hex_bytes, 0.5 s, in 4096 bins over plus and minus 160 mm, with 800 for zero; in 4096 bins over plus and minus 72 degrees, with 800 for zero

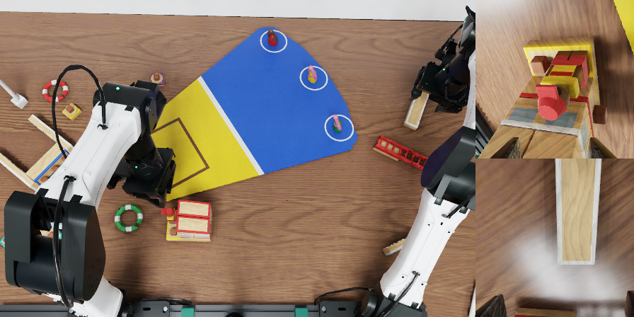R 450 799 446, -4 100 6, 91 6 -42, 61. L -125 774 213, 19 92 -35, 23 30 92, 33. Camera 893, 3 93 36, 100 -3 0

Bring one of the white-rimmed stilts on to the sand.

7DB7F38258067EB7FD6718018017FA800800800A86
